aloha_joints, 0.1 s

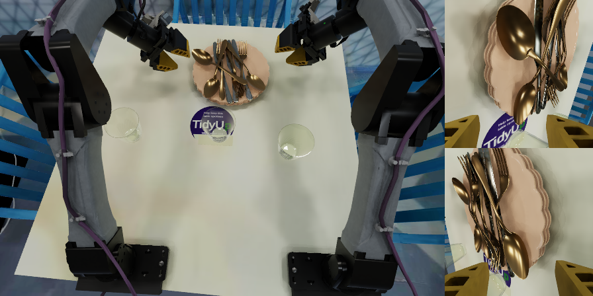R joints -2 148 139 -76 -44 1, 517 -133 100, 10 69 -71, 3 -72 -70, 47. L joints 3 144 132 -76 44 -4, 495 143 96, 6 -69 -73, 10 -72 69, 48. Camera 56 3 574, 37 3 -93, 4 -100 -2
[0.060, 2.517, 2.303, -1.335, 0.760, -0.071, 0.52, -0.036, 2.582, 2.430, -1.319, -0.769, 0.016, 0.51]

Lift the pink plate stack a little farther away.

[0.047, 2.562, 2.344, -1.397, 0.818, -0.078, 0.51, -0.026, 2.647, 2.511, -1.394, -0.824, 0.023, 0.50]
